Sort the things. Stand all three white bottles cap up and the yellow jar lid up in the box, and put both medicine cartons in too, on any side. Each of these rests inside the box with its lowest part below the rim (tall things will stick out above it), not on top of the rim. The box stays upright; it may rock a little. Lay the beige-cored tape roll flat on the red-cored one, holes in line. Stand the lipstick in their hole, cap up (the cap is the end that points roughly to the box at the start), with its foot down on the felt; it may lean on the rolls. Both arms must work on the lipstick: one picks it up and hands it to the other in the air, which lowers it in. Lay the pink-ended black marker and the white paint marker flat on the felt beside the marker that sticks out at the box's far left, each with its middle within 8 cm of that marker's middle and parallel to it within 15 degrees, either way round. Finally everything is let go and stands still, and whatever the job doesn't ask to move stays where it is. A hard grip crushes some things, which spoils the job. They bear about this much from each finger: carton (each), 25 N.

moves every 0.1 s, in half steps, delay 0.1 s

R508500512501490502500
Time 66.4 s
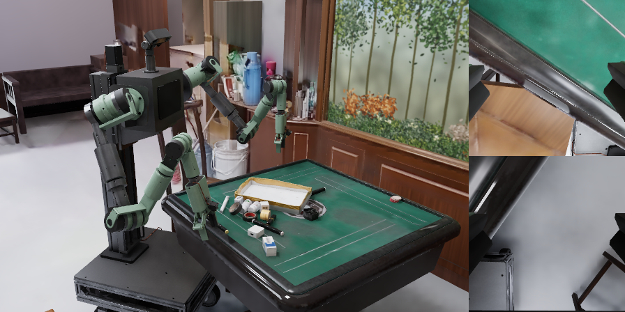C519 R482691585525596493470501405077e421673586 L558689793501600496469496405077e521666824

R519500525503482503500 L496502508
R533500546506466504500 L496502508
R543500563506452506500e541480490 L498502505
R552500577510444505490e547478490 L498502505
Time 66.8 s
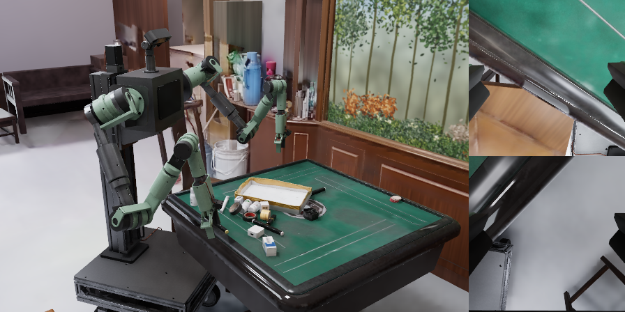C519 R487692592522598501489503401077e425672586 L558689792501600496469496405077e522666824

R559500583511436502490 L498502505
R559498585513436500486
R559498585513438500494
R558500588514438497491
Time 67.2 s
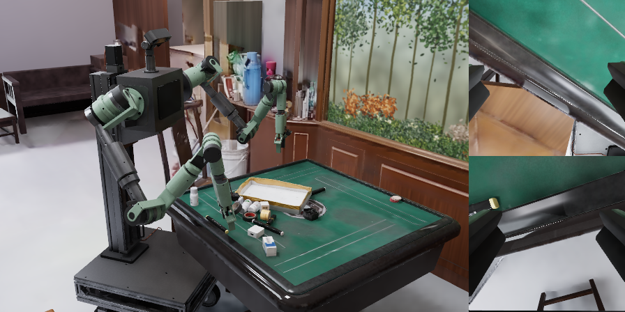C519 R499692609515597519536512408062e436667586 L558689793501600496469496405077e521666824

R558498588516438492493
R557498586518440490489
R559500585519440489494
R560500587521440486493
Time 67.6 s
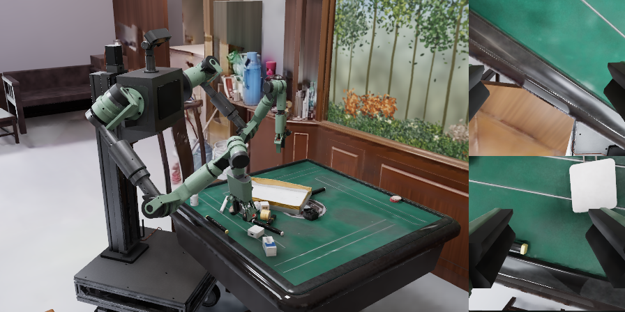C519 R511693628507593536576519438049e447663591 L558689793501600496469496405077e521666824

R558498588522442484500
R557498586523444481500
R557498586523446481500
R553498579523452481500
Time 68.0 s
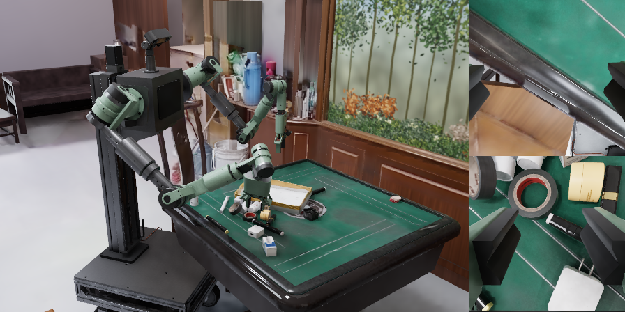C519 R523693647497585553597514482044e457657597 L558689793501600496469496405077e521666824

R550496571522458479500
R535498551514470487500
R523498534509482490500
R514498516504492494500
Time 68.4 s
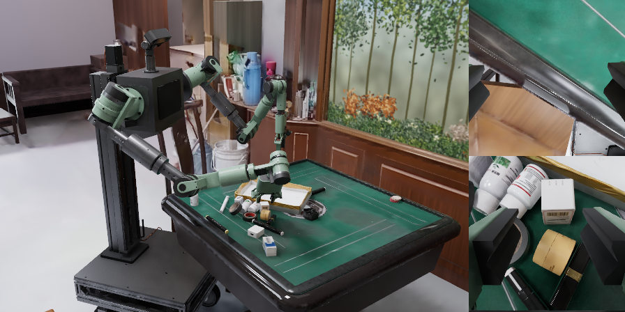C519 R532693660491577563599502512044e466651603 L558689793501600496469496405077e521666824

R505498502
hold
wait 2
R501510508500502500500
R498524513500504500500
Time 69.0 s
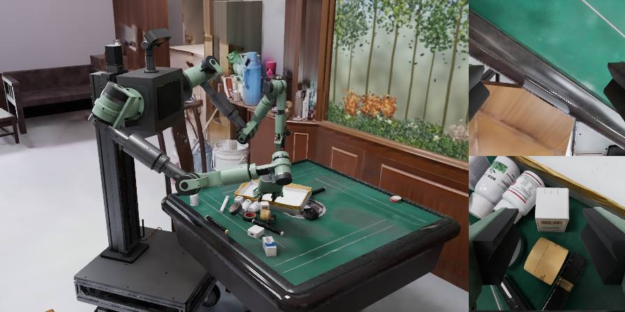C519 R533693662491577563599500514044e467650604 L558689793501600496469496405077e521666824

R497526516
R497522516502504499500
R499512509
R499504503
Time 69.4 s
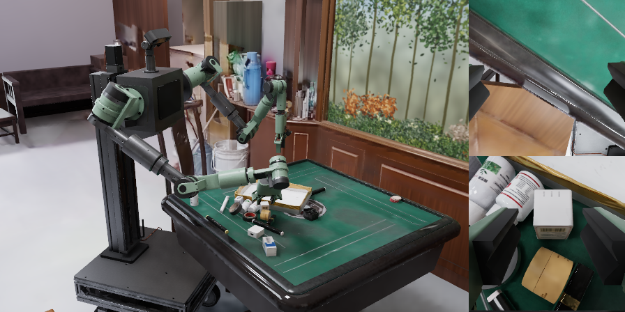C519 R532698665492576564599501512044e465653605 L558689793501600496469496405077e521666824

hold
hold
R503504503
R505508507497500499500
R502516512
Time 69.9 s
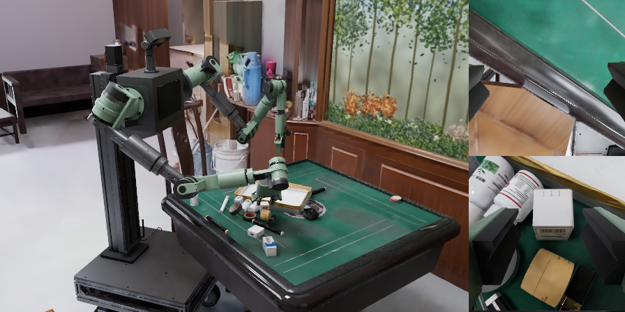C519 R532699665492576564599500511044e464653606 L558689793501600496469496405077e521666824

R500524519
R500520519
R499518515
R500514511
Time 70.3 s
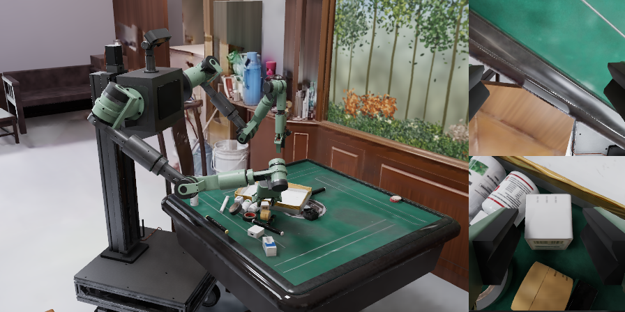C519 R533702669493577564599500511044e464654608 L558689793501600496469496405077e521666824

R498510507
R499504503500500500495
R500500500500500500495
R500500500500500500493
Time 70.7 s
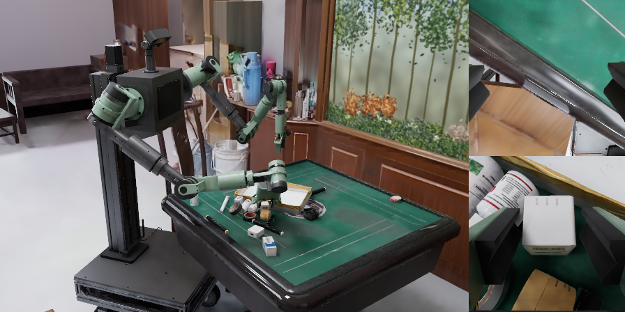C519 R533704670493577564599500511041e464655609 L558689793501600496469496405077e521666824

R500500500500500500493
R500500500500500500493
hold
hold
